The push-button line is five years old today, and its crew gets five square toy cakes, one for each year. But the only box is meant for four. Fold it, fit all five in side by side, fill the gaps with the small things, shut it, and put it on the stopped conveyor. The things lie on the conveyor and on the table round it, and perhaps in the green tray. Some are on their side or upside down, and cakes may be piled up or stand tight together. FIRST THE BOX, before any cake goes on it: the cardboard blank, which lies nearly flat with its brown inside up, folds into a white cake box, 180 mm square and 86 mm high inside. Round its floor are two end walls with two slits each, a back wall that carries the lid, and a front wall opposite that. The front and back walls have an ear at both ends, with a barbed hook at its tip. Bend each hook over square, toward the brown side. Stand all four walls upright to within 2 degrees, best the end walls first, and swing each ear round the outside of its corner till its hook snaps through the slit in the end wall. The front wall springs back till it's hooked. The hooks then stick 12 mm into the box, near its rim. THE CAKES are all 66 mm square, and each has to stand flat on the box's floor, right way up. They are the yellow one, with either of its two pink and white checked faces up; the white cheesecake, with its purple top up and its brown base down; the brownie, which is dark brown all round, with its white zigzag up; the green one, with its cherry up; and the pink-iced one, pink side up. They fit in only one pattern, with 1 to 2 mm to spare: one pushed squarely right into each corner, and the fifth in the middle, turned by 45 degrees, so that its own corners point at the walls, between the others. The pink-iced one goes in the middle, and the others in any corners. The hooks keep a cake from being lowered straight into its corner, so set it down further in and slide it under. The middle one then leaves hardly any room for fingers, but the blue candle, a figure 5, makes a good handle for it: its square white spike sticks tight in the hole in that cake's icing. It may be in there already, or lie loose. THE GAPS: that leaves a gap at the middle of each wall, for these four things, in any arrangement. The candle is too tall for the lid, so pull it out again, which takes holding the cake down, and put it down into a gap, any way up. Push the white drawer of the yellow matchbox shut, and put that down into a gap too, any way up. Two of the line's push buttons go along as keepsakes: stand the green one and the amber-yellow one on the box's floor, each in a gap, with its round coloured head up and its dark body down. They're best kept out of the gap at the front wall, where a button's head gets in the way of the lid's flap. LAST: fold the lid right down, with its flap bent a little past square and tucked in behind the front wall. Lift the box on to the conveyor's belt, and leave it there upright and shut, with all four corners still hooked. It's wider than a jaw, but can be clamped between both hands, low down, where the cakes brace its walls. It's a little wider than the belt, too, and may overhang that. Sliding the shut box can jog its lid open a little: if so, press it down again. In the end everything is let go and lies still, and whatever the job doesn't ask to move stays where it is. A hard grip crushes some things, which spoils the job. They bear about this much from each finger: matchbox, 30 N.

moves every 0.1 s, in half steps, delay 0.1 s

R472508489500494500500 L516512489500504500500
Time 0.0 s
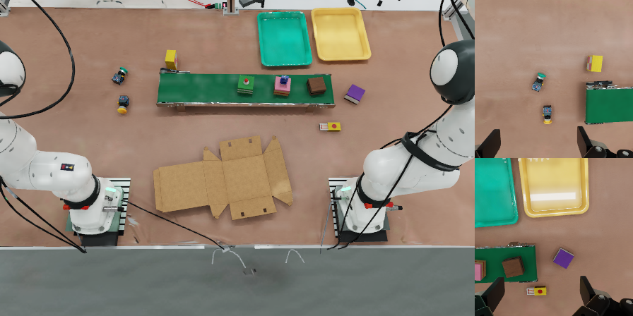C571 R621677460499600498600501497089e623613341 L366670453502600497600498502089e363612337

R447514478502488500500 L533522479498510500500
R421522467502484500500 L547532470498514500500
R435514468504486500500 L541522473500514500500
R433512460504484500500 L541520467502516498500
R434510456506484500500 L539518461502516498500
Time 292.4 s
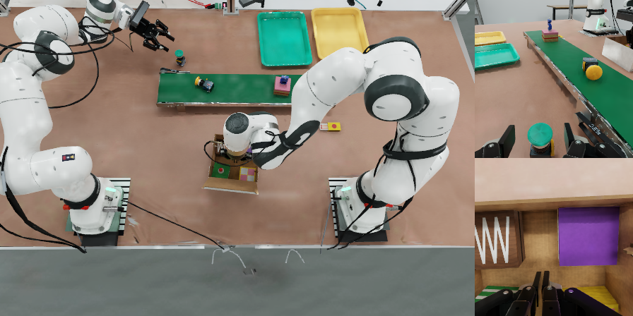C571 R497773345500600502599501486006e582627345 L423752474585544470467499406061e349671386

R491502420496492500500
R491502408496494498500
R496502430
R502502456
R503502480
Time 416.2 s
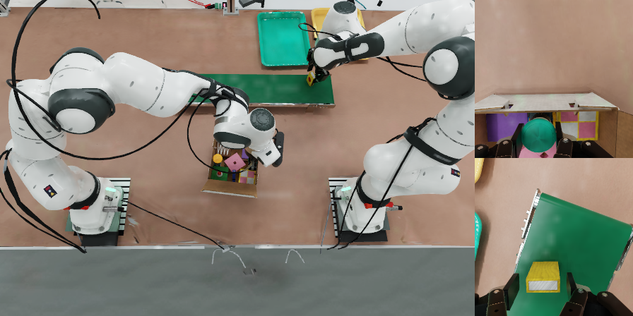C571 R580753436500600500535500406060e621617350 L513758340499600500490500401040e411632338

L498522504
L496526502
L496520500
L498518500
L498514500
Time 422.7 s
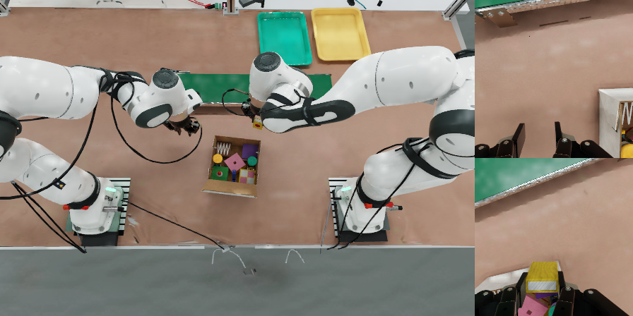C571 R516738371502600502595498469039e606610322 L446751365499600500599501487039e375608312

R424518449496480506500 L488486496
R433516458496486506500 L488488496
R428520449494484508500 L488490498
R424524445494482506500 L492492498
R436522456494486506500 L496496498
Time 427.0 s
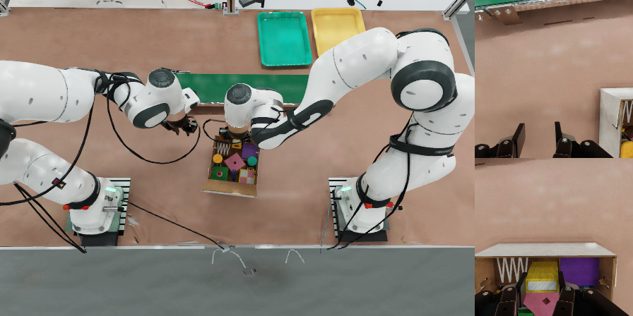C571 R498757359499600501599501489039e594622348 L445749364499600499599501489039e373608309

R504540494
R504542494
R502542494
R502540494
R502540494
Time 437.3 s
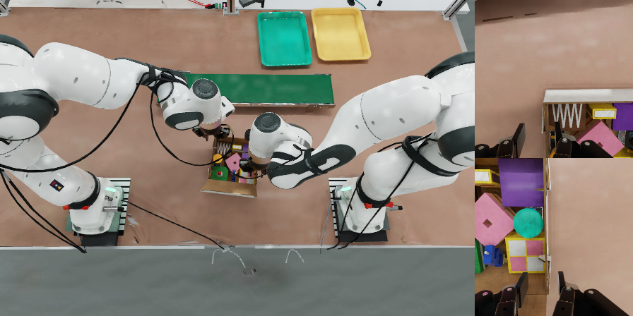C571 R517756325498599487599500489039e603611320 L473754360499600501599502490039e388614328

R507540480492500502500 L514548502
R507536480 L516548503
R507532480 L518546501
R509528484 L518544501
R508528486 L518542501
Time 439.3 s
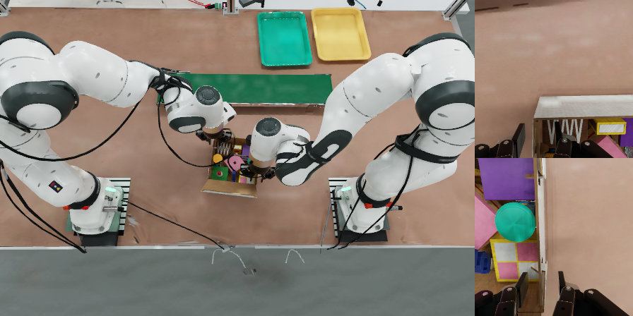C571 R518764323498599483599500489039e599615336 L476765360500600499599500490039e393619335

L494494500
L494494500
L494494500
L494494500
L494494500
R500500500498500500460 L494494500502502500461
R500500500498500500460 L494494500502502500461
R500500500498500500462 L494496500502500500462
R500498500500500500479 L494496498500500500479
R500498502500500500494 L496498498500500500494
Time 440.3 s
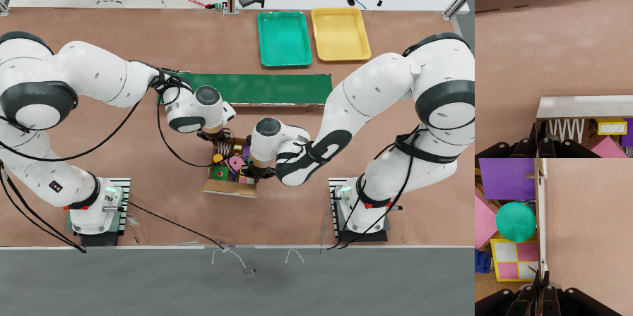C571 R518764322498599483599501489006e599615336 L475764361500600500599500489006e393619334

R500498502500500500494 L498498498500500500494
R500498502500500500494 L498498498500500500494
hold
hold
hold
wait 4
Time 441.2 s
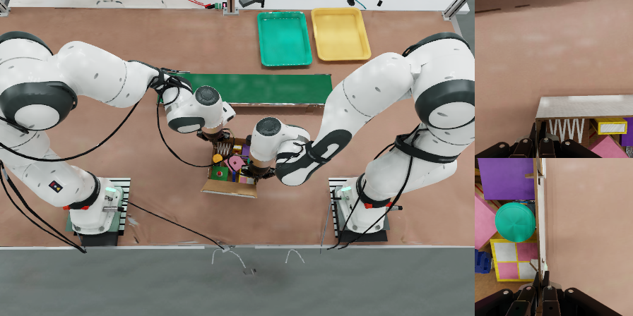C571 R517764322497599483599501489006e599615336 L475764360500600500599500489006e393618334

hold
R494478514 L494480510
R487458526 L489458524
R481440537 L483440533
R476430545 L478428543
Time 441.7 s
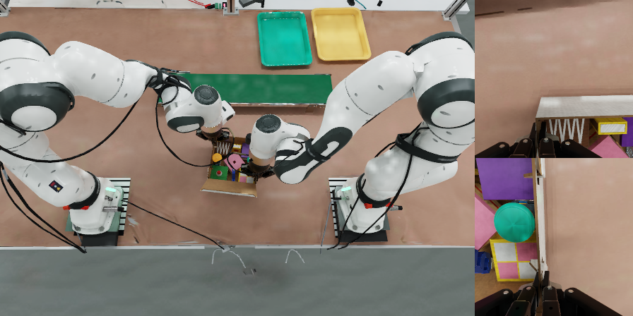C571 R516761324497598480599501489006e601614335 L474761362499600501599501490006e391617332

R474426549506500498494 L478424545
R476428547508498498494 L478426543
R478428543508498498494 L481428541
R478430543508498498494 L483430541
R480432549510498496494e490490378 L484432545
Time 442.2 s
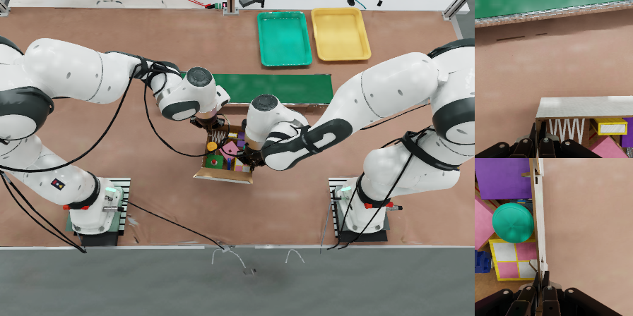C571 R512749332496597478599501488006e604611325 L469748370499600502600501490006e384613326

R480434551512498496494 L484434549
R484436559510498498494 L488438558
R486440566506496498494 L490442564494502500494
R493448580e504500502 L497454578494500500494
R499456590502496500494 L503464588492500500494
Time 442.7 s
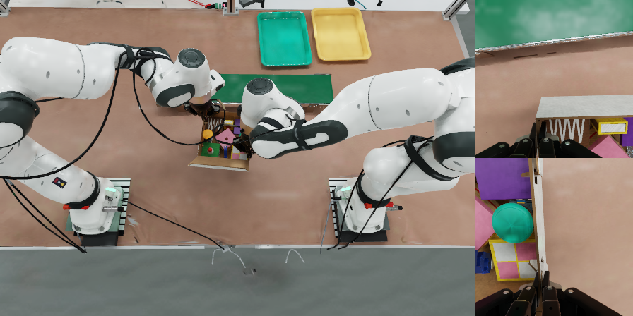C571 R509739342497598482599501489006e604610315 L466738379499600503600501491006e380611322

R503470572 L508478570492500498494
R507480576 L513492577492502498494
R511490578498494498494 L519504583492502500494
R510494560498494498494 L520510569490502500494
R508494568494498500494 L521514581490502502494
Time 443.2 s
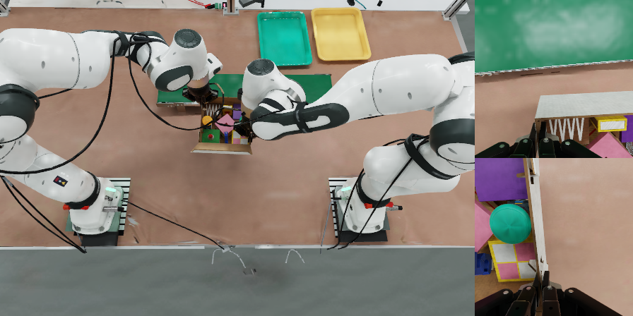C571 R511736356498599485600501493006e605610321 L465733390500600503600500495006e380611325

R507494576494498500494 L523516593492502502494
R506494562 L521514581494504502494
R506494570 L523514589494504502494
R505494578496500498494 L523514595494504502494
R504494564 L519512583
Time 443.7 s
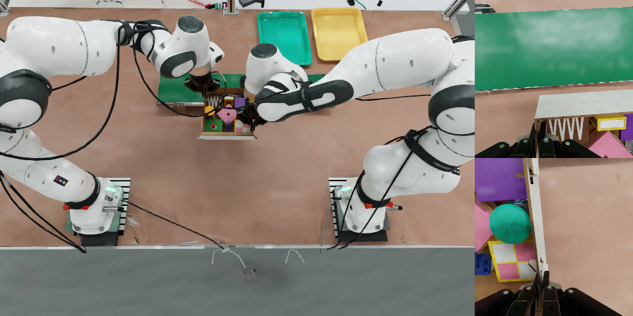C571 R513737368498599484600501496006e608612333 L466734401500600502600500497006e383614333

R503494572498500498494 L519514591496504502494
R503496578498498498494 L519516595496502502494
R502496562 L517516581
R502498570 L517518589
R503498578498498500494 L517518597496502502494
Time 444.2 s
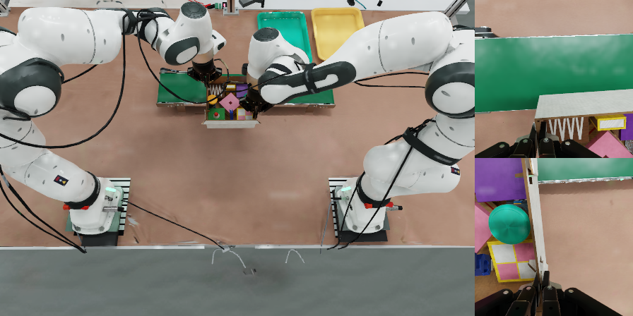C571 R515736381499599483600501497006e610615343 L468734412501600502600499499006e385618340

R500498564 L515518583
R501498574498496498494 L517518591
R503500582 L517520597496502502494
R500500568e493524540 L513520583
R501502576498496500494e490526544 L515522591494502502494
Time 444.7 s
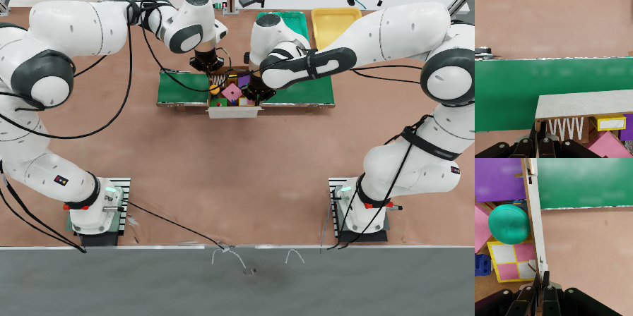C571 R517736393499599483600501498006e611618350 L469733424501600502600499501006e388622347

R503502580500494498494 L515524595494502502494
R502502568 L515522583
R502506568 L513526583496502502494
R500510564500494498494 L511530578
R500512560 L511532574
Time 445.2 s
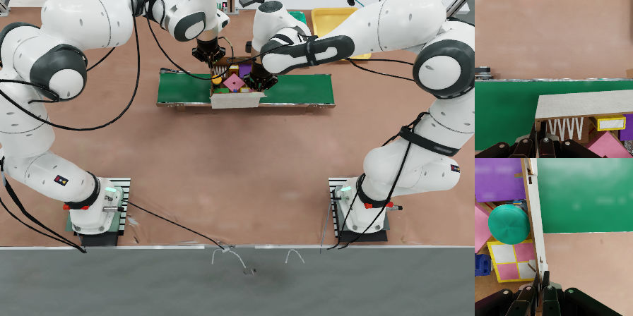C571 R519737405499598483600501500006e611622356 L471734435501600501600499503006e390628354

R496518546 L510540562
R495526534 L508546550
R493530520 L507550538
R492528514 L505548532
R492526512 L505544530
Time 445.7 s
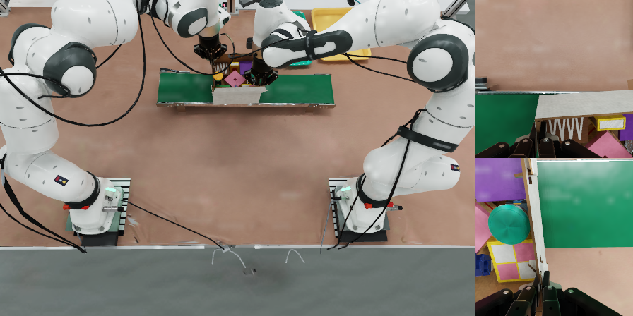C571 R520740409499598481600501501006e612625361 L471738439500600500600500504006e392632358

R492524512 L505542530
R492524512 L505542530
R492526512 L505544530
R492522512 L507540530
R492518512 L507536530
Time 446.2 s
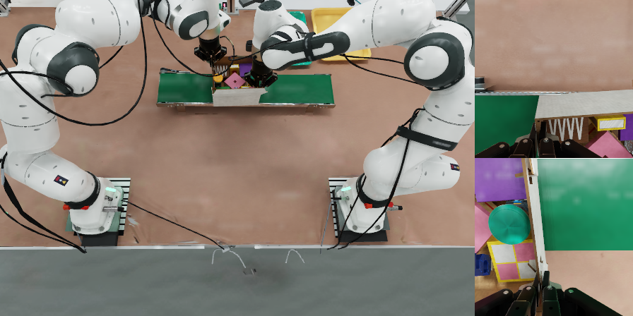C571 R519743410499598481600501501006e611626363 L471741439500600499600500504006e392634359

R492514510 L507530528
R492510510 L507526530
R492508510 L507524530
R492508510 L505524528
R490504506 L503520524
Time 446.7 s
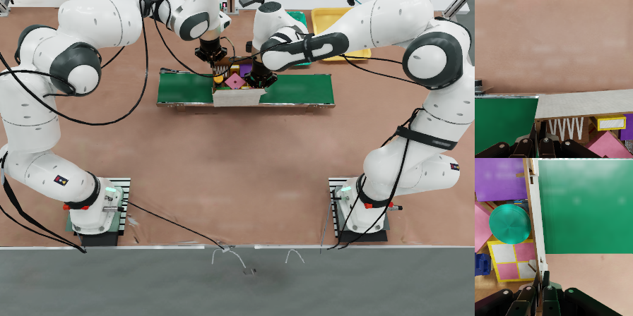C571 R520745411499598482600501502006e611627364 L472743441500600499600500502006e393635360

R490500502 L501514516
R492496500 L502508510
R494496498 L500500504
R496496498
R498498498 L500496496
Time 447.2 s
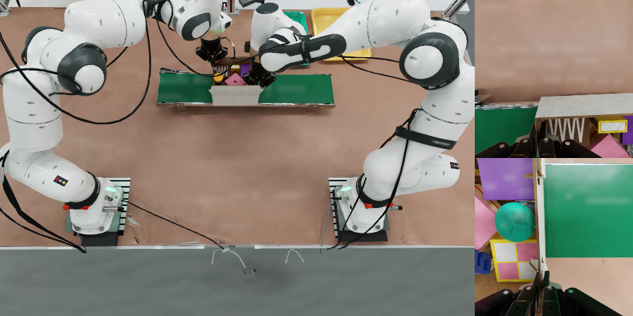C571 R519745411500599483600500502006e610628364 L472745443499600500600501500006e394638362

L500496496
L502496496
L502496496
L502496496
L502496496
L502496496
L502496496
L502500496
R500502498 L500502496
L500502496
hold
R500502498500500500516 L500502496500496500516
R500502498500500500516 L500502496500496500516
R500502498500500500516 L500502496500498500516
R502504498500500500505 L498502496500500500505
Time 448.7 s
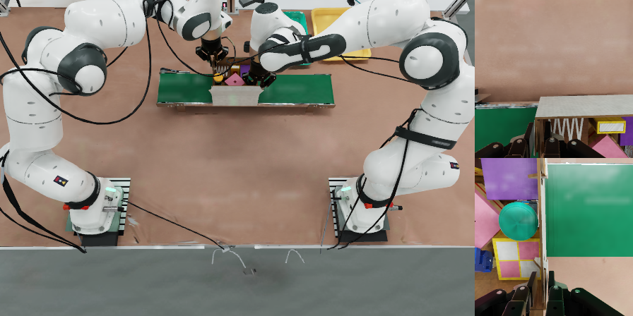C571 R518744411500599483600501502022e610628364 L473745443500600500600500502022e394638362

R508508500 L494506496
R508510500 L492506498
R508510500 L492506498
R508508500 L492506498
R508508500 L494504498
R506504500 L496502498
R504502498
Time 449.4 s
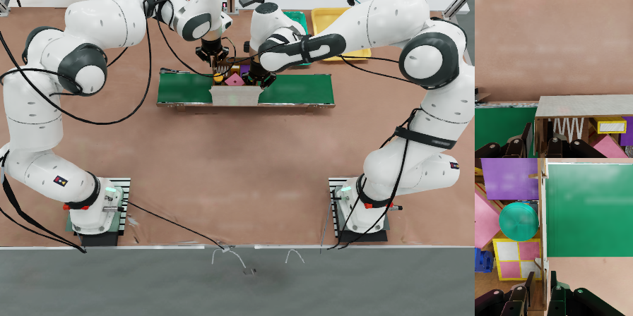C571 R518745411500598483600500502022e610628364 L472745443499600500600501502022e394638362

R502478502 L498472500
R502454506 L498442500
R502430510 L498416498
R502412514 L496400494498502500500
R522416509502500502500 L503398476496512494500
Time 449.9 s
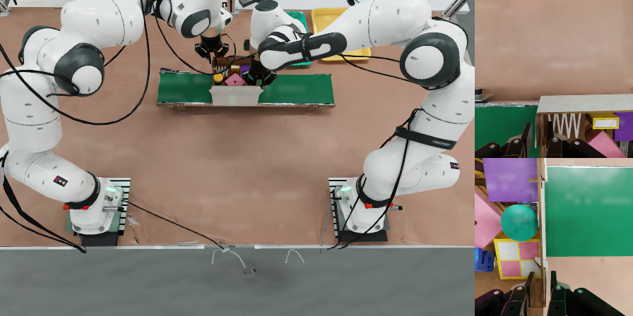C571 R518741412501599484600499502022e610626362 L472737444499600502600501502022e393635359

R542428501504500502500 L509400462494524488500
R556446496 L512416452494530486500
R578464489508496502500 L508426442494534486500
R595476483510496500500 L506432436495536484500
R595484483512496500500 L506438438495536484500
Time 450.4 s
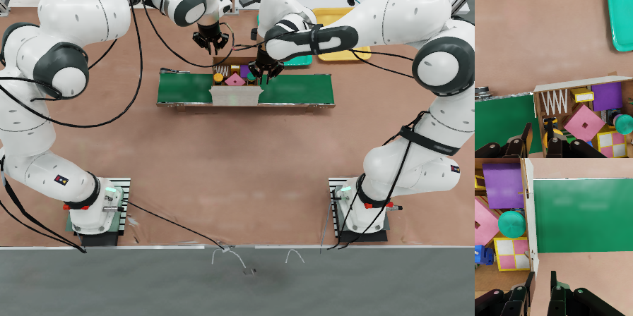C571 R528732414500599486600500500022e613619352 L474720437507600502599494485022e388626352

R603486484514496500500 L508440440499536482500
R605486486516496501500 L510444442501538480500
R600486488518496499500 L510450446501536482500
R604484492520498497500 L508452444503536482505
R606484492522498497500 L510450444503538480505
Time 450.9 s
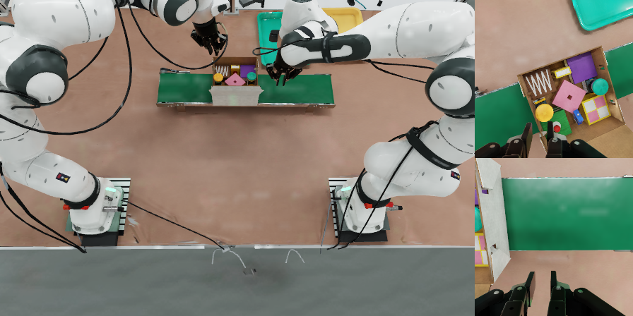C571 R543731412499600491600502501022e613612336 L475711430516599502593486466022e384620345

R600484493522498497500 L510454446505536480505
R576484501518498497500 L510450440507540478500
R548484504514498498500 L512444434509544478500
R522486505510496500500 L513440428511548476500
R508488504506496504500 L513438426513548474500
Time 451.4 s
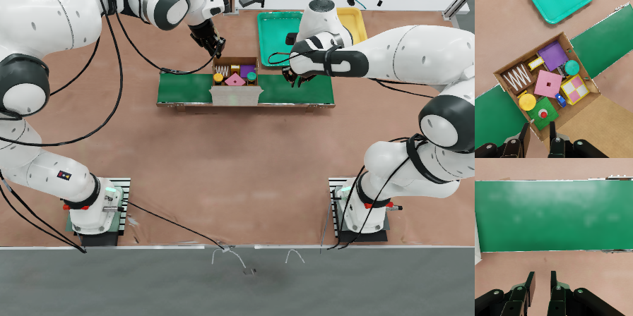C571 R555731410502600498600498500022e608609320 L478703420528596500579477444027e379614335

R502490506504496504500 L513440426517548475500
R502490506504496504500 L513442428519548475500
R502490504504498502500 L513446428521548475500
R504492502 L513446428523548475500
R504494500 L513448428525546475500
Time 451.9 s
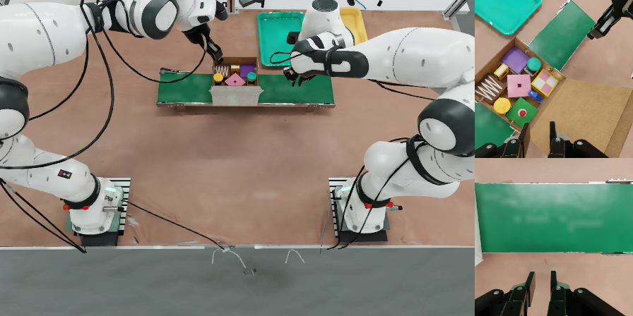C571 R555730411499600499600501502022e607609318 L481694407543591499555474420027e376609320

R502496498 L515450428525546475500
L517454427527544475500
L521458427527544475500
R498502500 L516468445521532481500
R496502500 L516474449519530481500
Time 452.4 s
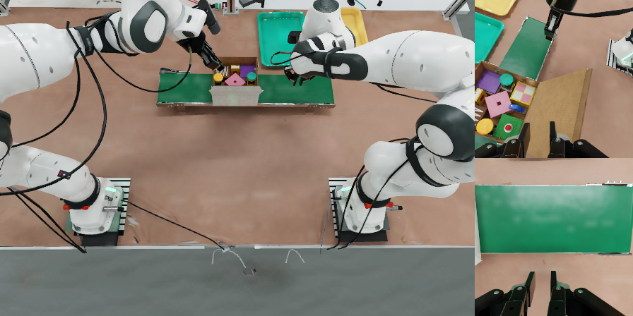C571 R556729411500600500600500502022e606609316 L483688396554584500529481406027e372608308

R496502500 L516476455519528481500
R496502500 L518478455519528481500
R496502500 L515480465515520484500
R496502500 L515482467512518486500
R496502500 L515482471510518486500
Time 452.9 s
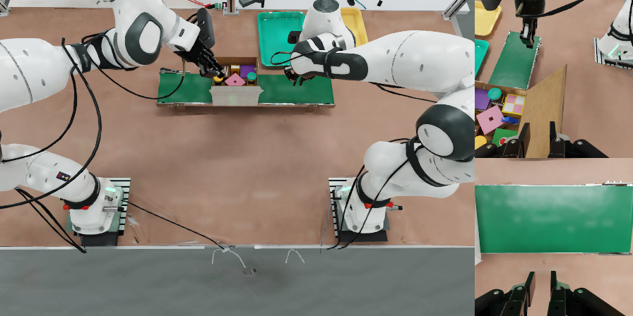C571 R556729411500600500600500502022e606609316 L484687390560580500515489402027e370607302

R496502500 L515482471510518486500
R496502500 L515484471510516486500
R496502500 L517484471510516486500
R496502500 L517484469510516486500
R496502500 L515482473510514488500
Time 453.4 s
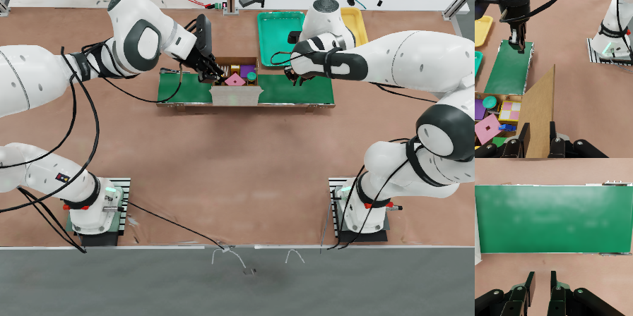C571 R556729411500600500600500502022e606609316 L485688386563577499507493400027e369608299

L515480479508510490500
L513478484504508490500
L512478486502506492500
R498498502 L512478488502506492500
R498498502 L514478488502506492500
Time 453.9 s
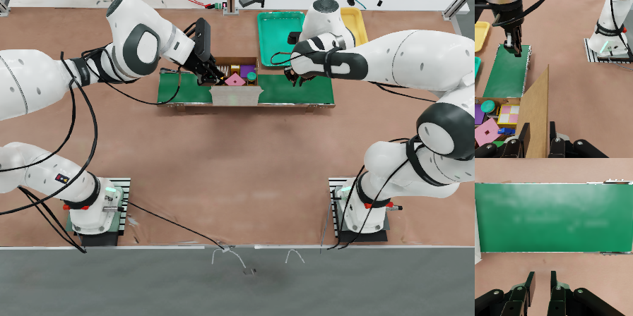C571 R556730411500600500600500502022e607609317 L485688385565576500504496400027e368608298

R498498502 L512480488502506494500
L508486492
L506492496
L504496500
L502500500
